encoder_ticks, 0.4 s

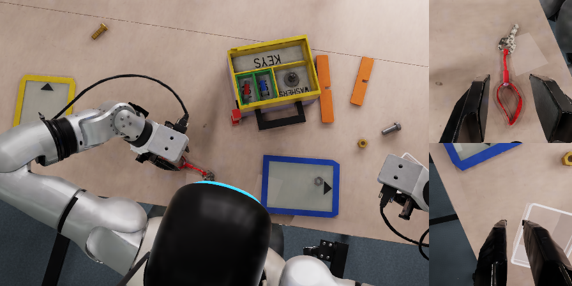R joints -65 -105 74 1 34 1 69, 215 -287 99, 3 26 -97, 99 -16 -1, 15. L joints -50 95 -70 -32 -40 4 -44, 158 109 66, -10 -65 -75, -99 14 1, 35. Camera 56 7 920, 17 6 -98, 30 -95 0
1307,859,2892,2059,2433,2064,2833,15,1477,3126,1255,1686,1596,2099,1550,35

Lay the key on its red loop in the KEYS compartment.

1307,859,2892,2059,2433,2064,2833,15,1491,3102,1246,1700,1610,2101,1562,34
